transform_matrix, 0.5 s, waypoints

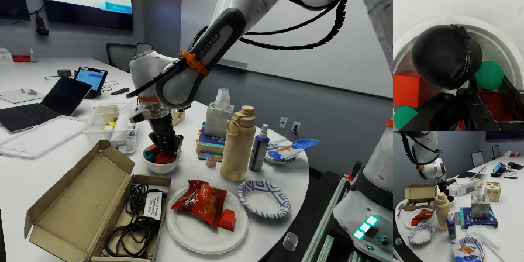R 542 190 60, -9 -24 -97, -95 -28 16, 30. Camera 81 547 444, 62 -65 -44, -69 -72 8
matrix: 0.308 -0.947 -0.089 0.542 -0.930 -0.280 -0.239 0.190 0.201 0.156 -0.967 0.060; gripper: 0.030

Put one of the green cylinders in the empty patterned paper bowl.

matrix: 0.301 -0.949 -0.090 0.534 -0.931 -0.272 -0.245 0.175 0.208 0.157 -0.965 0.103; gripper: 0.000
